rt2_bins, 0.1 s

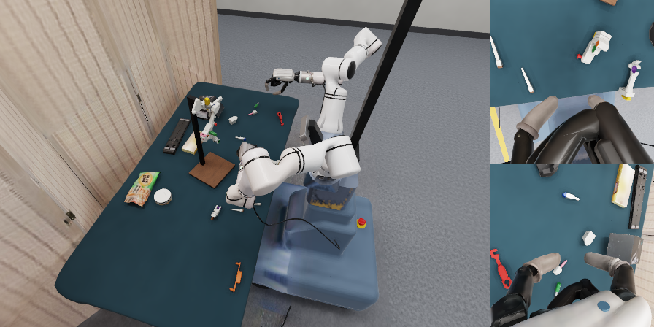R 283 -375 238, 49 30 -82, 84 9 53, 29, tips 14 94 120, 4 122 150, -8 77 94, -25 82 78, -43 76 77. L 298 79 186, -8 -19 -98, -5 -98 20, 32, tips 20 94 119, 44 122 142, 34 76 79, 51 74 70, 61 81 51. Camera 133 785 1053, 15 -63 -76, -97 -24 0

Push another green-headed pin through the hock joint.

0 128 128 128 128 128 128 163 128 128 128 128 128 128 128 128 128 128 128 128 128 128 128 133 117 119 133 125 115 156 128 128 128 128 128 128 128 128 128 128 128 128 128 128 128
